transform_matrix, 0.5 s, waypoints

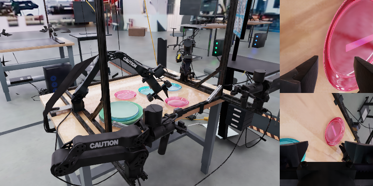R -152 -304 161, -47 47 -74, -54 52 67, 80. L -220 -46 43, -24 -55 -80, -32 -73 60, 34. Camera -1100 775 611, 75 -53 -41, -57 -82 0
right matrix: -0.700 -0.535 -0.474 -0.152 -0.715 0.518 0.471 -0.304 -0.007 0.668 -0.744 0.161; gripper: 0.080
left matrix: 0.916 -0.322 -0.237 -0.220 -0.400 -0.732 -0.551 -0.046 0.004 0.600 -0.800 0.043; gripper: 0.034

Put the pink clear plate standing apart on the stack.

right matrix: -0.699 -0.536 -0.473 -0.152 -0.715 0.517 0.471 -0.304 -0.008 0.668 -0.744 0.161
left matrix: 0.915 -0.322 -0.242 -0.222 -0.403 -0.729 -0.553 -0.046 0.001 0.604 -0.797 0.037; gripper: 0.022
